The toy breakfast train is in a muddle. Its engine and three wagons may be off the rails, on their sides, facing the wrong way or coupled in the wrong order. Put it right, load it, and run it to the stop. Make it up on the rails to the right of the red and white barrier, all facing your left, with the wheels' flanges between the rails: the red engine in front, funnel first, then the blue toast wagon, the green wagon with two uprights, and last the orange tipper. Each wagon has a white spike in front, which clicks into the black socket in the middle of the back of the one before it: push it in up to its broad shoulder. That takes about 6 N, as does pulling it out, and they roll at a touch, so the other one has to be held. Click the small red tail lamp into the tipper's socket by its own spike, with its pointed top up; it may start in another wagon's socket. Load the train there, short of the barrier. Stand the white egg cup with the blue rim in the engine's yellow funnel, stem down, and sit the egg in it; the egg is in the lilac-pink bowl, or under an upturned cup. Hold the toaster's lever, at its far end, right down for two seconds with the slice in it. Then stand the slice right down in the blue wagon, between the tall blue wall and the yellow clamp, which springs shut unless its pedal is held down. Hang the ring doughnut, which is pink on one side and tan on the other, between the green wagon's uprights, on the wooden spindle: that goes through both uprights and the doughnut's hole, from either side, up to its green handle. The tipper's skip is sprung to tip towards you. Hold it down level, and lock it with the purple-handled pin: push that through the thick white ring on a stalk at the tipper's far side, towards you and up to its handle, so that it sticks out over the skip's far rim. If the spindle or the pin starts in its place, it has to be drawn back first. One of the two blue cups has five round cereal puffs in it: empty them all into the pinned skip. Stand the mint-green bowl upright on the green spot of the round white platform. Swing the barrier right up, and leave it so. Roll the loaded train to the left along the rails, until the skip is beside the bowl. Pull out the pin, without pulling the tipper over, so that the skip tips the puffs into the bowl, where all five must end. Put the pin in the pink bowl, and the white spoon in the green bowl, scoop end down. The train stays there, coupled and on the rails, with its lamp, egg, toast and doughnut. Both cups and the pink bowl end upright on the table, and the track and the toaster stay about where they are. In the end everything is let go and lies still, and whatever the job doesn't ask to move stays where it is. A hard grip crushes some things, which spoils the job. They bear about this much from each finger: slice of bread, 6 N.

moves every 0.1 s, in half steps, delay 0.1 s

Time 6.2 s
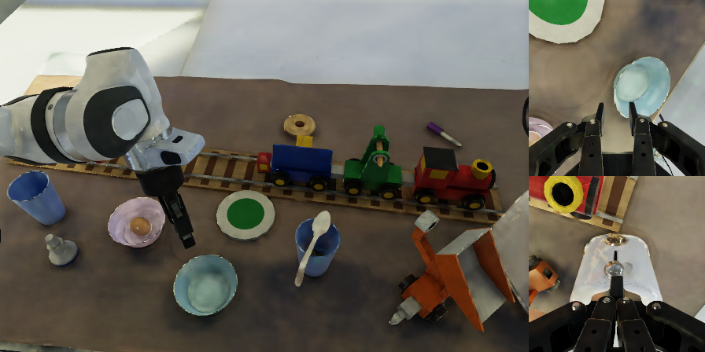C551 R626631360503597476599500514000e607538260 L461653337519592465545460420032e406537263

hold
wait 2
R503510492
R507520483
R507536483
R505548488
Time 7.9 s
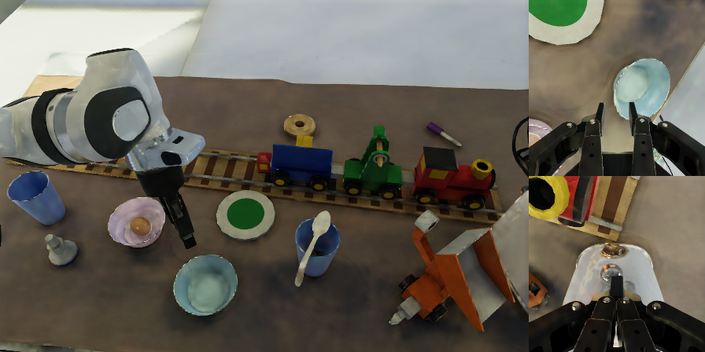C551 R627643359504598479599499515000e607538259 L462653337519592465545460420032e406537263

R501546494492502501500
R503546494492502501500
R503548494492502501500
R503548494492502501500
R503542494490502501500
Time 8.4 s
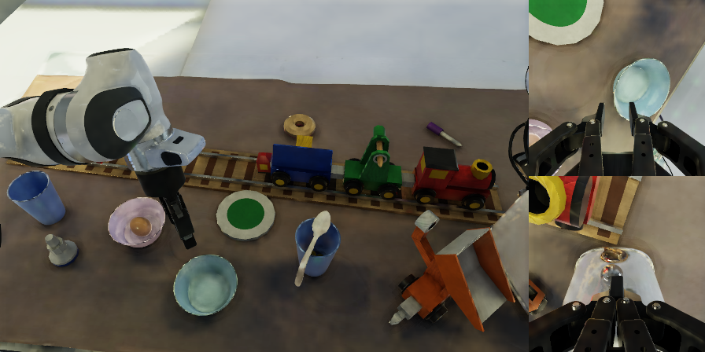C551 R627646359504598480599499515000e607538260 L462653337519592465545460420032e406537263

R503538494490502501500
R503534494490502501500
R503532494492502501500
R503530494492502501500
R503530494492504501500
R503530494492504501500
R503530494492502501500
R503530494492502501500
R503530494492502501500
R503530494492504501500
R503530494492504501500
R503530494492502501500
R503530494492502501500
R503530494492504501500
R503530494492504501500
R503530494492502501500
R503530494492502501500
R503530494492504501500
R503530494492504501500
R503530494492502501500
R503530494492502501500
R503530494492504501500
R503530494492504501500
R503530494492502501500
R503530494492502501500
R503530494492504501500
R503530494492504501500
R503530494492502501500
R503530494492502501500
R502530496492502501500
R502530498492502501500
R500530502492502501500
R498530504492502501500
R497530506492502501500
R497532510492502501500
R495530512492502501500
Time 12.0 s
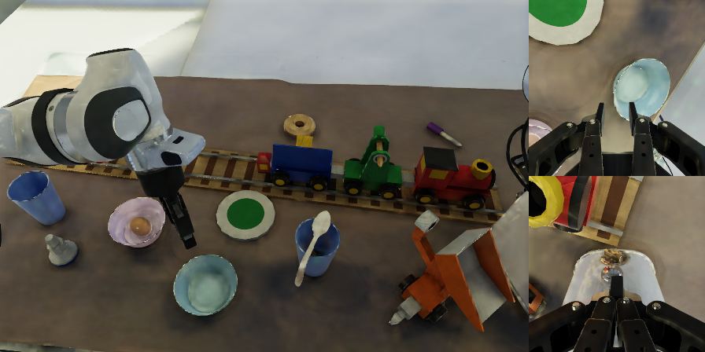C551 R627647359504598480599499515000e607538261 L462653337519592465545460420032e406537263

R495528514492502501500
R495526514492502501500
R497524514492502499500
R497520514494504499500
R497520514494504501500
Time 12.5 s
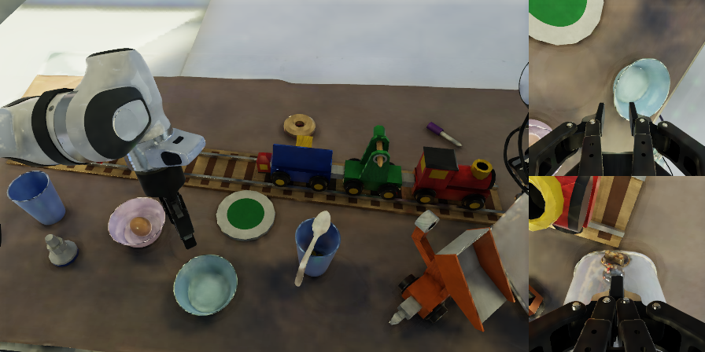C551 R627649359504598479599500515000e607539262 L462653337519592465545460420032e406537263

R497518514494504501500
R497518514494504501500
R497518514494504501500
R497518514494504501500
R497518514494504501500
R497518514494504501500
R497518508494504501500
R496516504
R496516500
R496514498
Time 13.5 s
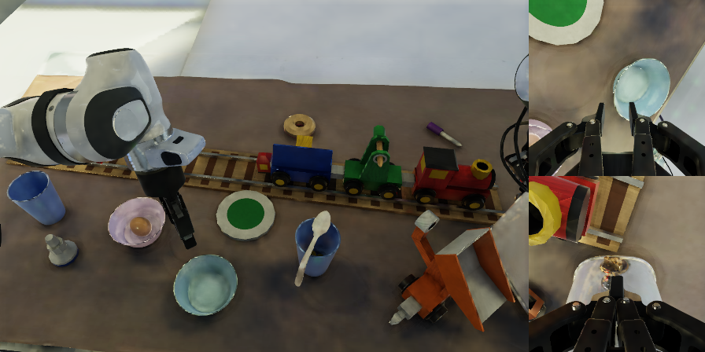C551 R627649361504597477599499514000e607539265 L462653337519592465545460420032e406537263

R496514496
R496514496
R496514496
R496514496
R496514496
R496514496
R496514496
R496514496
R496514496
R496514496
R496514496
R496514496
R496514496
R496514496
R496514496 L501516494
R496514496 L503532490
R496514496 L505548486
R496514496 L507556485
R496514496 L507548487
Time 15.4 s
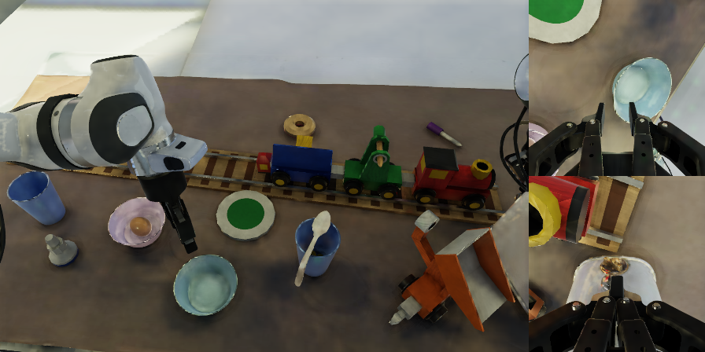C551 R627649361504597477599499514000e607540265 L462657336519591464545459421032e406537264

R496514496 L507542489
R496514496 L505534492506500497500
R496514496 L505530494506500497500
R496514496 L505524494506502497500
R496514496 L505524494506502497500
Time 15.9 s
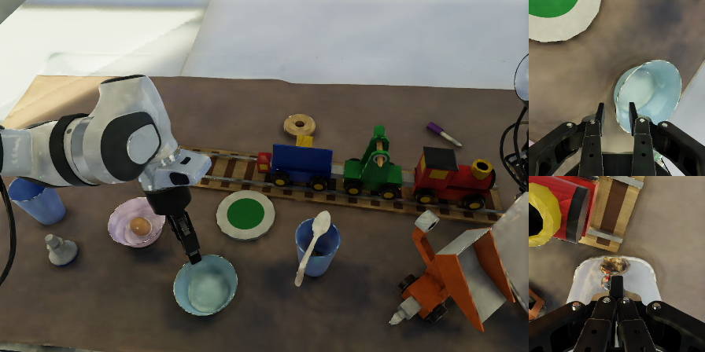C551 R627649361504597477599499514000e607540265 L463663334519591463546458421032e407537267

R496514496 L505524494
R496514496 L505524492
R496514496 L505524492
R496514496 L505520494
R496514496 L504514498
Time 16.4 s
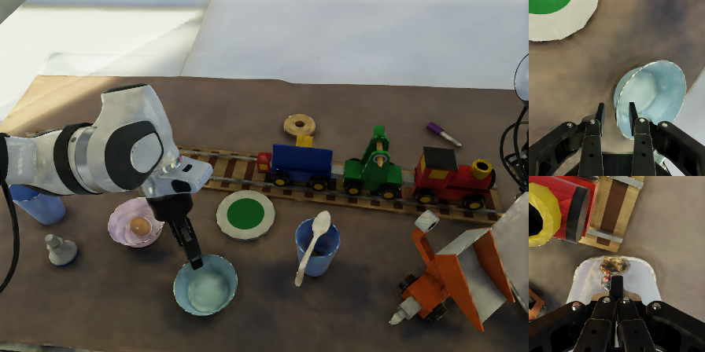C551 R627649361504597477599499514000e607540265 L463666333519591463546458421032e408537268

R496514496 L504510500
R496514496 L504508500
R496514496 L504508500
R496514496 L504508500
R496514496 L502506498
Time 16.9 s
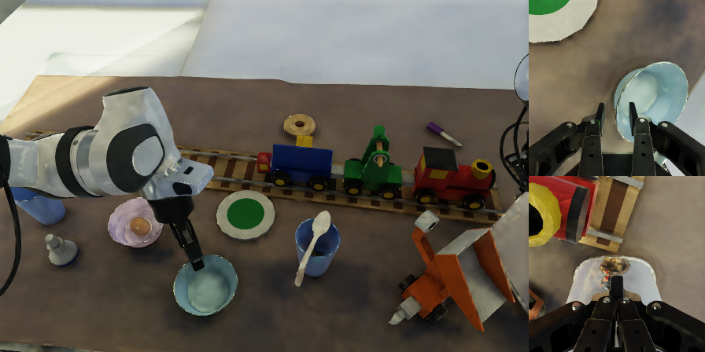C551 R627649361504597477599499514000e607540265 L464667333520591464545459421032e408538268

R496514496
R496514496
R496514496 L496498502
R496514496 L496496502
R496514496 L496496502
R496514496 L496496502
R496514496 L496496502
R496514496 L496496502
R496514496 L496496500
R496514496 L496496500
R496514496 L496496500
R496514496 L496496500
R496514496 L498496500
R496514496
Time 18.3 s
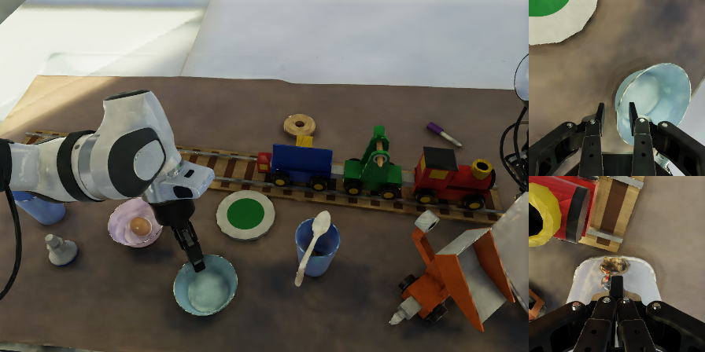C551 R627649361504597477599499514000e607540265 L464668333520592465545460420032e408538268

R496514496
R496514496
R496514496
R496514496
R496514496 L498496498500500500468
R496514496 L498496498500500500468
R496514496 L498498498500500500469
